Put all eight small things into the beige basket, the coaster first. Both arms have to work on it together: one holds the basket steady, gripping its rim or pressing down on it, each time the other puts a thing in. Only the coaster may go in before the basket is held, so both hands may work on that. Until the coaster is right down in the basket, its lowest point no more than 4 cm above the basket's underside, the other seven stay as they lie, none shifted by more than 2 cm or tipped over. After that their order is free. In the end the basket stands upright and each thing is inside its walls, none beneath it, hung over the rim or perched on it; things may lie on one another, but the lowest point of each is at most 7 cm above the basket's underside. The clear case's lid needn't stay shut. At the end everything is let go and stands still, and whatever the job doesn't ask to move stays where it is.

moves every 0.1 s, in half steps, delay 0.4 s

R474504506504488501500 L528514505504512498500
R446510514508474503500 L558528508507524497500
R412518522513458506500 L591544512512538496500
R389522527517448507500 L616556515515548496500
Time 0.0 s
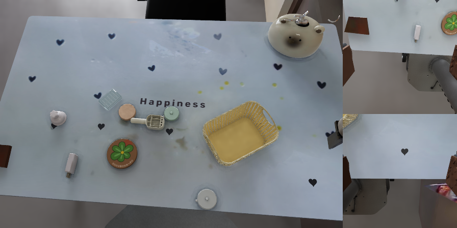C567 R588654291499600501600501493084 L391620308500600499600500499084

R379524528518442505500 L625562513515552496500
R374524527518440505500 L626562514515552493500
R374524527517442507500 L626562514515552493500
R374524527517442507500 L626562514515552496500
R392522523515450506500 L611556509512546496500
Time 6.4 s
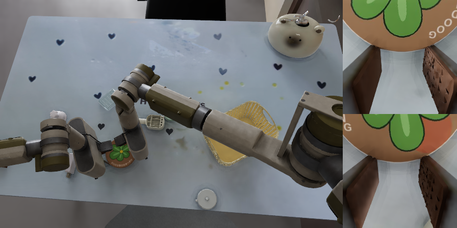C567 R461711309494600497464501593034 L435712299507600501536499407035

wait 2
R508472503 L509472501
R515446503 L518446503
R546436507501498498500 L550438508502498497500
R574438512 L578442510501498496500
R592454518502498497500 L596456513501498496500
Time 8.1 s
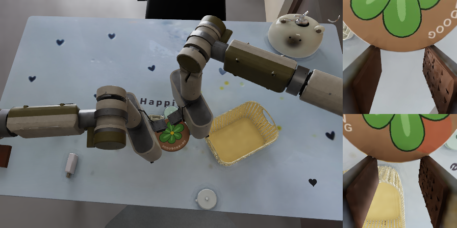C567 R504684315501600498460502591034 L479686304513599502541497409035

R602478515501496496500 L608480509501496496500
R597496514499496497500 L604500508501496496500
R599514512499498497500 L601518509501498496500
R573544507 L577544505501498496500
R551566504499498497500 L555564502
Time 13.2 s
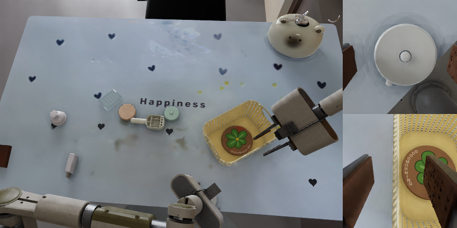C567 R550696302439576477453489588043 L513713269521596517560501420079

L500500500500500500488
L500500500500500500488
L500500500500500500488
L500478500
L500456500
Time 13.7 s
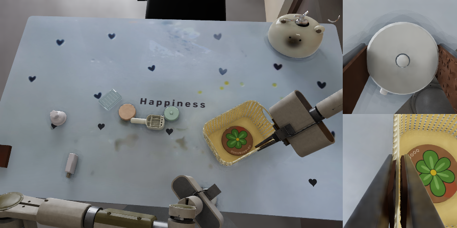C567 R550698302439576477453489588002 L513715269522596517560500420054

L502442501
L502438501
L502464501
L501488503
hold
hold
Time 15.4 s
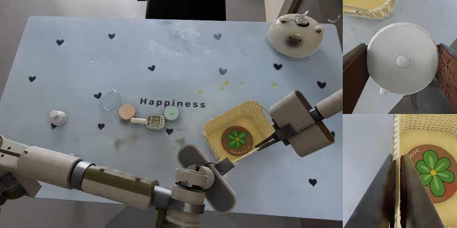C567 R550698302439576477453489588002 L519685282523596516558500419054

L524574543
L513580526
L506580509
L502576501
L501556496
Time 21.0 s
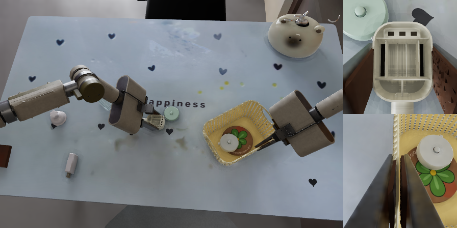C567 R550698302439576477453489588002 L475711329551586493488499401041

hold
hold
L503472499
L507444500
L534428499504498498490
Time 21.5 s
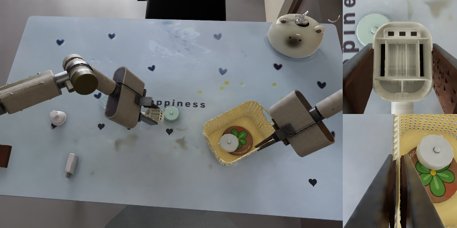C567 R550698302439576477453489588002 L475702330551586494488500401041

L559426495506496499490
L592446491508494498490
L618464487509494497490
L630480481508496498490
L633486480508494498490
L635490481509494497490
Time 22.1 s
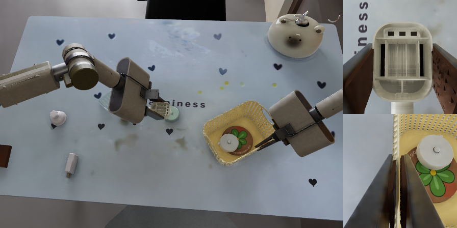C567 R550698302439576477453489588002 L484688329551586497492502400041

L636492480509496497490
L633500480508494498490
L629508480508494498490
L603532481508496498490
L579552484
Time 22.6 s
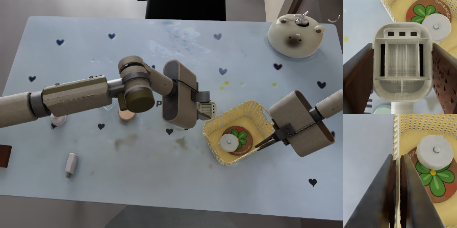C567 R550698302439576477453489588002 L517683326553585508498510401041

L550570488501498498490
L529578493
L512576494
L505568496
L502552497
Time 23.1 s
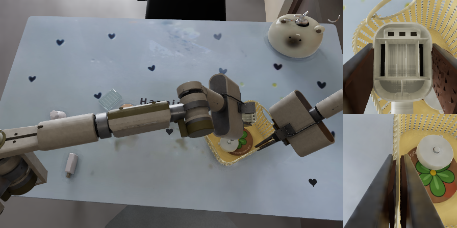C567 R550698302439576477453489588002 L543691323553583516503517401041

L501536496
L501518498
L500506500
hold
hold
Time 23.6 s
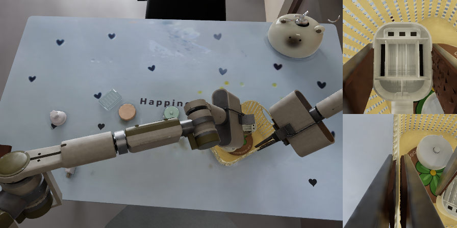C567 R550698302439576477453489588002 L545707322554583516504517401041

L501500498502500501514
L500500500502500501512
hold
hold
hold
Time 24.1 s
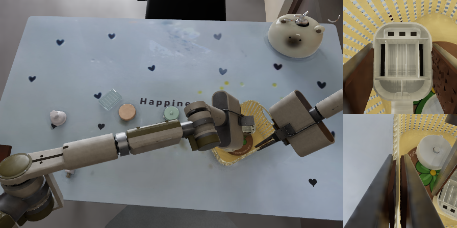C567 R550698302439576477453489588002 L546709322553583516504517401045

hold
L500472500
L500444500
L489414505
L475396507499500502500
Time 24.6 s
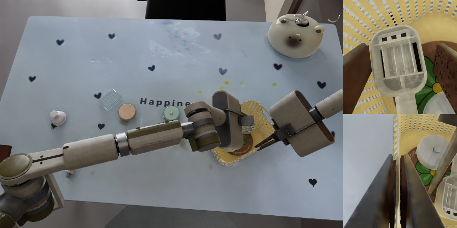C567 R550698302439576477453489588002 L545709322553583517504517402053

L449418514498502506526
L429444519498502506526
L400480525497500508508
L379502528495500511500
L370518529495500511500
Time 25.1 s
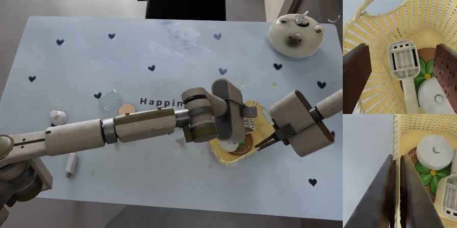C567 R550698302439576477453489588002 L542691322552584515503516401062

L370522529495502511500
L369524528493502510500
L370522529495500511500
L371524528495500511500
L372524526493502510500
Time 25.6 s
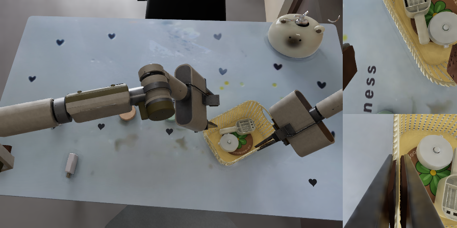C567 R550698302439576477453489588002 L514689327545589511500512401079

L370524527495500511500
L371522528495500511500
L374522527493500510500
L374524527493500510500
L398518521496500509500
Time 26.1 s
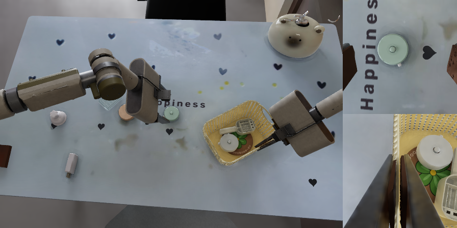C567 R550698302439576477453489588002 L481695334536593505497506400079

L424514515497500508500
L463508508
L491502503
hold
hold
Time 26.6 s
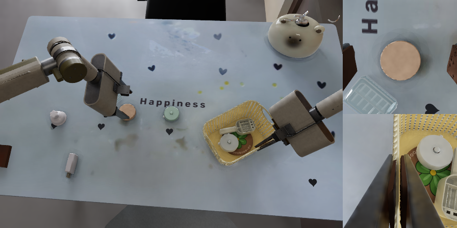C567 R550698302439576477453489588002 L451700339528596500495501400079

L498526499
L499552497499500497500
L502560497
L504556498
L504542498
L504530498
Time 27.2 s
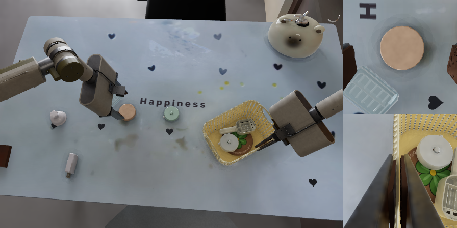C567 R550698302439576477453489588002 L448704340527596499495500400079

L503516499500500500462
L501506498500500500462
L500500500500500500482
L500500500500500500488
L500500500500500500488
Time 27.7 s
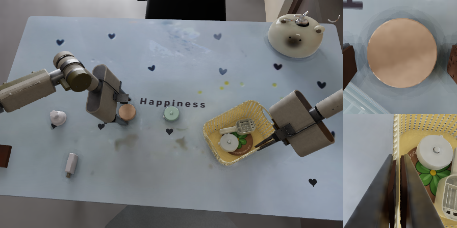C567 R550698302439576477453489588002 L449715339528596499495500400069

L500500500500500500488
L500478500
L500454500
L502442501
L499440502
L499464502
L499488502
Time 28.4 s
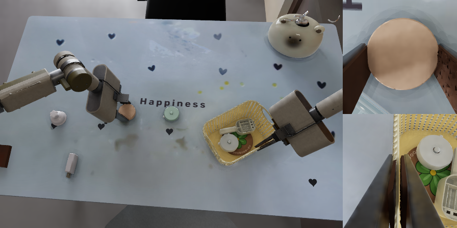C567 R550698302439576477453489588002 L449713339528596499495500400053

L500500500
hold
hold
L503472499
L503444499
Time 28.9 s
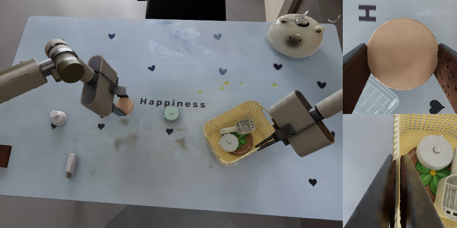C567 R550698302439576477453489588002 L449704340528596499495501400053

L522420496500498500490
L540410488
L571430479501494498490
L597452470501492498490
L615480460500492500490
L623496459500492500490
L627502454498492499490
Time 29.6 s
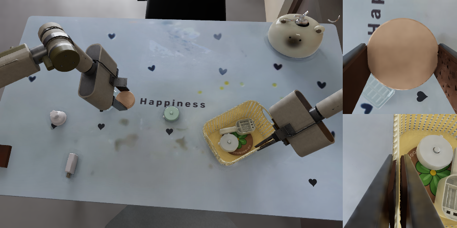C567 R550698302439576477453489588002 L455687338528596499498500400053

L626504456498490499490
L627504454500492500490
L627504454500492500490
L628504452498492499490
L628506452498492499490
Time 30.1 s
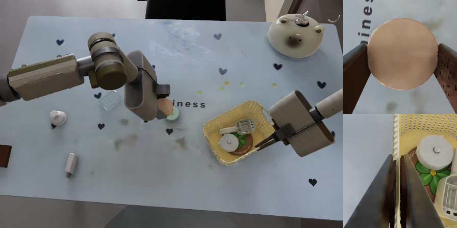C567 R550698302439576477453489588002 L485683328529596501508499400053

L614526458500492500490
L599544462500492500490
L571560471
L546570479
L524570487498498499490
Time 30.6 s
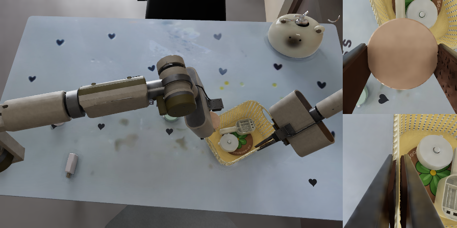C567 R550698302439576477453489588002 L517685317529596503517498401053

L513564492
L506548495
L501536496
L498518499
L500506500
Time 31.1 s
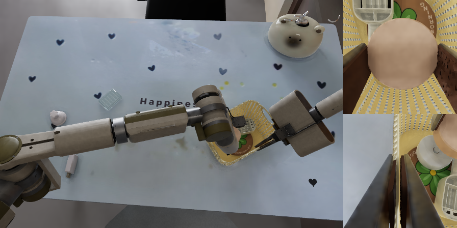C567 R550698302439576477453489588002 L531701312529596504521498402053

hold
hold
hold
L500500500500500500514
L501498498500500500514
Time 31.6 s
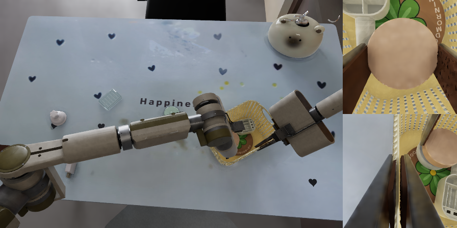C567 R550698302439576477453489588002 L531708312529596504521498402053

L500500500500500500506
hold
hold
hold
L501468498
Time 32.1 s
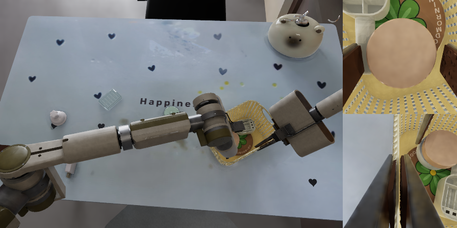C567 R550698302439576477453489588002 L531708312529596504521498402067

L500440500
L487410508502498501500
L474394513502496501500
L445418527502492501509
L419450539502486501509
L392488547500480500500
L376512553500480500500
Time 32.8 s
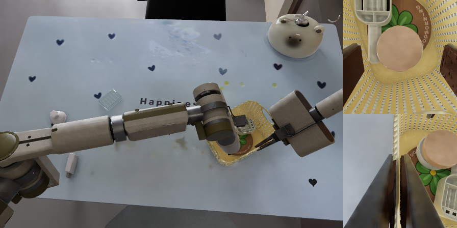C567 R550698302439576477453489588002 L530694312528596504522498402067

L369524555502478501500
L370526554502478501500
L369526553500478500500
L369526553499478502500
L369526553501478503500
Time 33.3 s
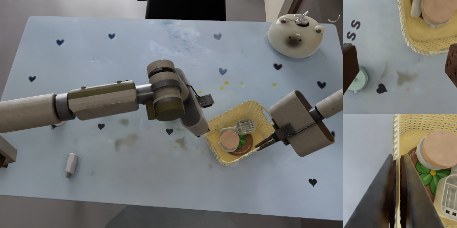C567 R550698302439576477453489588002 L506686322527596509536498407075

L371526552502478501500
L370528551500478500500
L370528551499476502500
L370526551501476503500
L373524550502478501500
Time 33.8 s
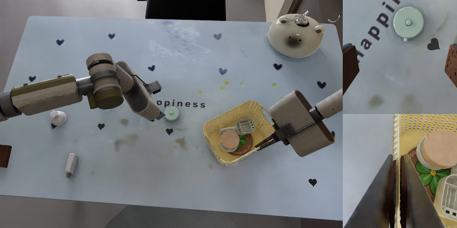C567 R550698302439576477453489588002 L472693336524596515553500415075

L397520540500482500500
L421516530500488500500
L460508516500494500500
L488504504
hold
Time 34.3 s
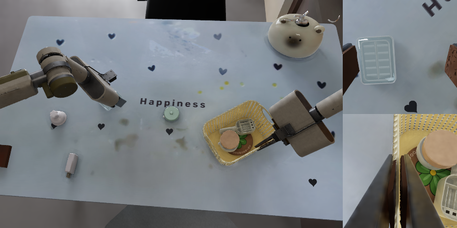C567 R550698302439576477453489588002 L440699348520596519569501427075

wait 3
L504526498
L509552497
L509560497499498502500
L507556500
L506542502
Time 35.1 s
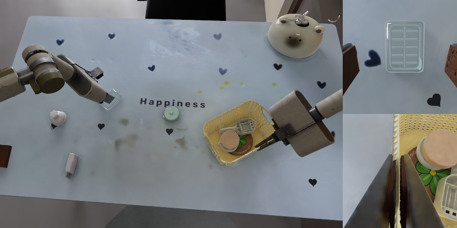C567 R550698302439576477453489588002 L433702351519596520572501430075

L504530501
L503514499498500499462
L501504498498500499462
L500500500500500500482
L499500502500500500487
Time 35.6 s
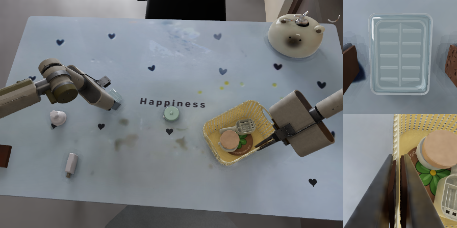C567 R550698302439576477453489588002 L434714351518596520572501431075

L500500500500500500487
L500500500500500500487
L500478500
L500456500
L499442502
L499438502
L501464503
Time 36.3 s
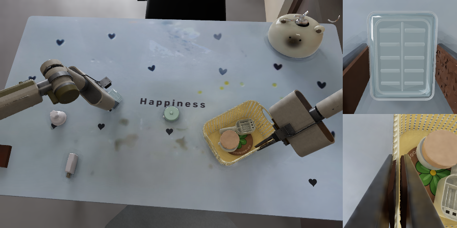C567 R550698302439576477453489588002 L435715351519596519572500431051

L501490503
hold
hold
L515478493
L531456487
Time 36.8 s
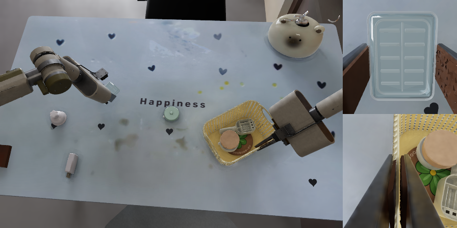C567 R550698302439576477453489588002 L435703352519596520572500431051

L573452472
L607456458
L627464447
L630470446503502499490
L631472445
L631472445
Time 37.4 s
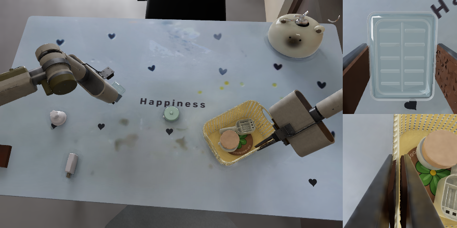C567 R550698302439576477453489588002 L444696347518596519573500432051

L632470446501500498490
L631470445
L631472445
L631472445
L632474443501502498490
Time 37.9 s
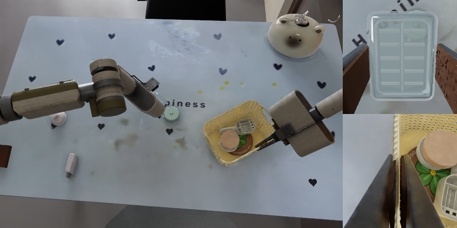C567 R550698302439576477453489588002 L478688333519596520573500432051

L632478443
L612506451
L594530456
L563558468
L538576480
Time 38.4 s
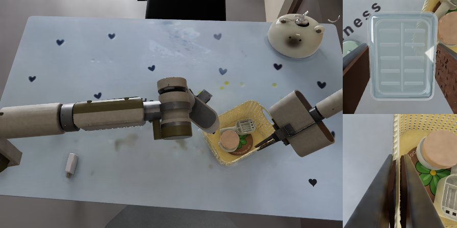C567 R550698302439576477453489588002 L511682320520596521573500432051

L517582490
L505578493
L502558494
L501540496
L501518498
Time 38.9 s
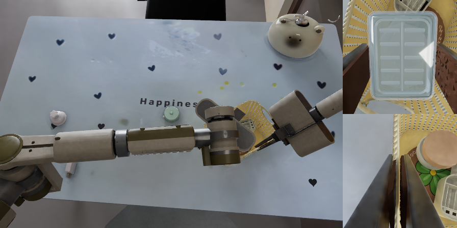C567 R550698302439576477453489588002 L529696313520596522573500432051

L500506500
hold
hold
hold
L500500500501500498514
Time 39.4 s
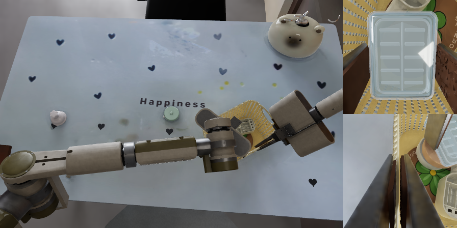C567 R550698302439576477453489588002 L529705312519596521573500432051

L500500500501500498512
hold
hold
hold
hold
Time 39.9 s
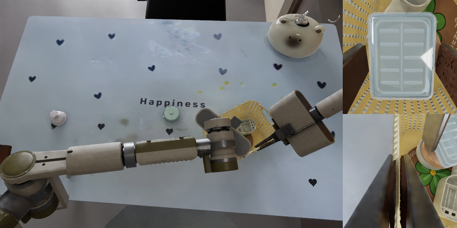C567 R549698302439576477453489588002 L529705312520596522573500432061

L497472501
L497444501
L481422514502506497510
L466412520503512495510
L437436539507518493500
L420462549508524491500
L396494562508528488500
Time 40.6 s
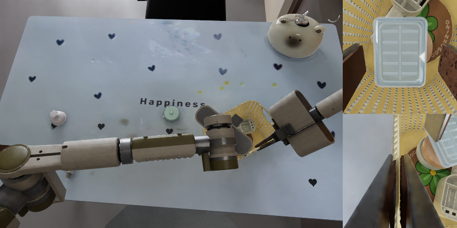C567 R549698302439576477453489588002 L529697312521595521573499431067

L386510567509532487500
L377522568509532487500
L380524565509532487500
L398538553506526487500
L418552545504520491500
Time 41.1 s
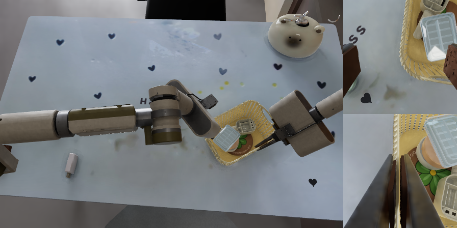C567 R550698302439576477453489588002 L511686323534591521555499416073

L450560526503510495500
L474560513501504498500
L489536502
L497510501
hold
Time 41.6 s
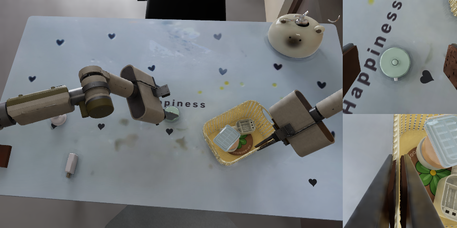C567 R549698302439576477453489588002 L487695336549586516531500405073

hold
L507524500
L514548500
L516554499
L514550500
L512538501
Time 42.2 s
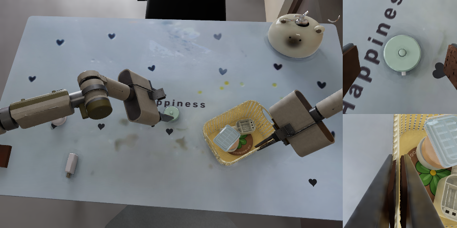C567 R549698302439576477453489588002 L484702337549585516530500405073

L509528501
L504514501499500502462
L501506498499500502462
L500500500500500500482
L500500500500500500488
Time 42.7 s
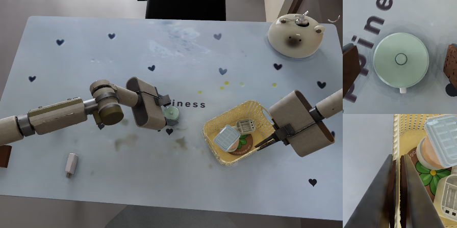C567 R549698302439576477453489588002 L487713337550585516530500405073

L500500500500500500488
L500500500500500500488
L500478500
L500454500
L501442503
L499440502
L499464502
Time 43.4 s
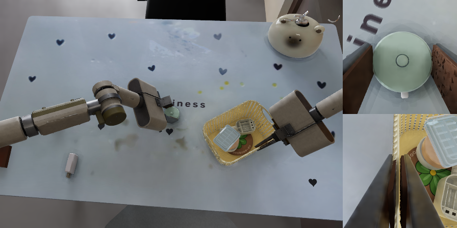C567 R549698302439576477453489588002 L488714337549586515530500405048

L501490503
hold
hold
L507474497
L513446495
